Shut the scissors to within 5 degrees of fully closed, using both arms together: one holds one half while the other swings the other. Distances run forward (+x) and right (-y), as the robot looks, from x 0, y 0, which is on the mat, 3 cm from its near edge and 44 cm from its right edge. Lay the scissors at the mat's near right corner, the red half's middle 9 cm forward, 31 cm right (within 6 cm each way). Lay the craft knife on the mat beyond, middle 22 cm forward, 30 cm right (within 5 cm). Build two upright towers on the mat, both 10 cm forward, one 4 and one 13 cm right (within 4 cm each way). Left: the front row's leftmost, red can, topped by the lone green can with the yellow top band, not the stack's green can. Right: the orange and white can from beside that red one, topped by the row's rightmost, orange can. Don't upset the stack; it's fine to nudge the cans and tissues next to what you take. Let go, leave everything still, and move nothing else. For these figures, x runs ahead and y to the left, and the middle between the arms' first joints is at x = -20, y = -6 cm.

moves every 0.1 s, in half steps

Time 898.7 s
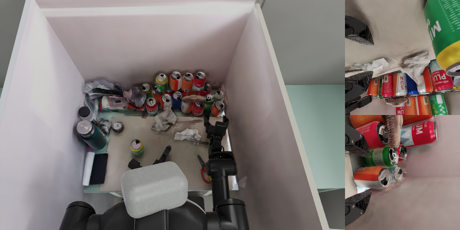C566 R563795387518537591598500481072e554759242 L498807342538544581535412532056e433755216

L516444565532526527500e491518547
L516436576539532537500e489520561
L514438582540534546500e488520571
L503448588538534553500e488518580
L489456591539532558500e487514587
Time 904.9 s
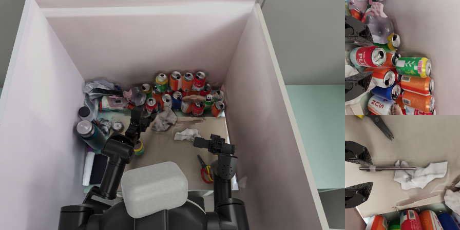C566 R554808349494592539520462591034e554759239 L470785392526546585596500470056e426759260

R500500500500500500488
R500500500500500500490
R500500500500500500494
hold
hold
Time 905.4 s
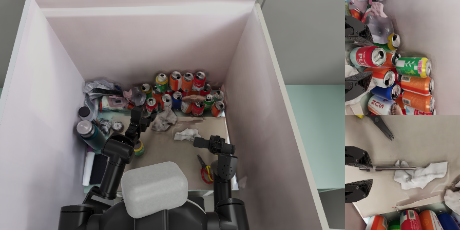C566 R554808349494592539520462591023e554759239 L470785392526546585596500470056e426759260

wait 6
R503522500e500500497
R506560500e500500494
R507576496499502501500e500500492
R505546491e500500494
R501514496
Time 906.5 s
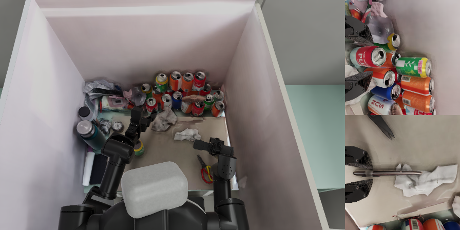C566 R555817349494592540520462590023e554759238 L470785392526546585596500470056e426759260

R501504499
R501504499
R501504499
R501504499
R501504499
R500504497
R500504497
R500504497
R500504497
R500504497
R500504497
hold
R500504497499500499494
R500504497499500499494
R500502497499500499488
R500502497500500500490
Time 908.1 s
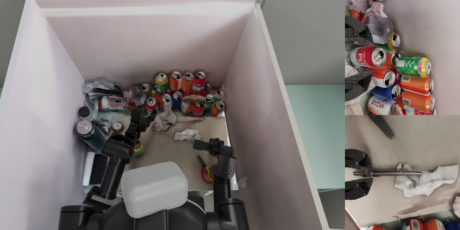C566 R555818349495592540520462590015e554759238 L470785392526546585596500470056e426759260

R499502499499500501491
R499500499499500501492
R499500499500500500495
R499500499500500500495
R499500499500500500504
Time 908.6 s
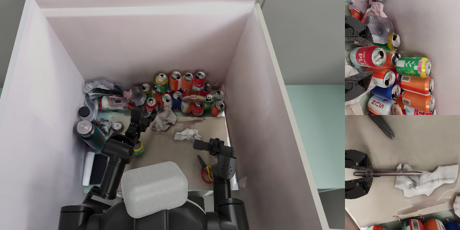C566 R555818350495592540520462590014e554759238 L470785392526546585596500470056e426759260

hold
hold
hold
R488500524e499502527
R471494572e498504575
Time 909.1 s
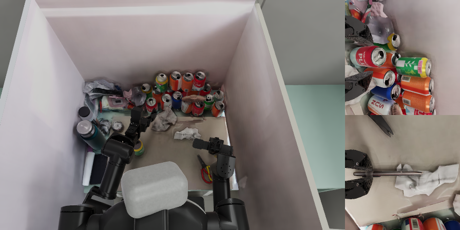C566 R554818353495592540521462590014e554759240 L470785392526546585596500470056e426759260

R464490587e497502591
R478492553e497500555
R496492519
R503494506
R502494504
